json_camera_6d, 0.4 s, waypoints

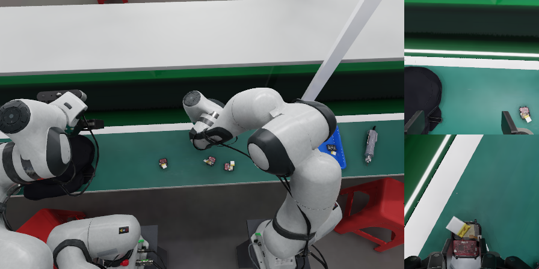R 37 -5 1209, 22 36 91, 51 75 -42, 35. L -395 -25 839, -5 2 100, 100 -8 5, 90. Camera 1113, 1 -48 -88
{"right": {"position": [0.037, -0.005, 1.209], "rotation": [0.834, -0.552, 0.016, 0.507, 0.754, -0.418], "gripper": 0.035}, "left": {"position": [-0.395, -0.025, 0.839], "rotation": [-0.078, -0.997, 0.019, 0.996, -0.077, 0.051], "gripper": 0.090}}

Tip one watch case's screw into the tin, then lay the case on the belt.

{"right": {"position": [0.036, -0.008, 1.218], "rotation": [0.789, -0.582, -0.197, 0.467, 0.776, -0.423], "gripper": 0.020}, "left": {"position": [-0.395, -0.025, 0.839], "rotation": [-0.078, -0.997, 0.019, 0.996, -0.077, 0.051], "gripper": 0.090}}
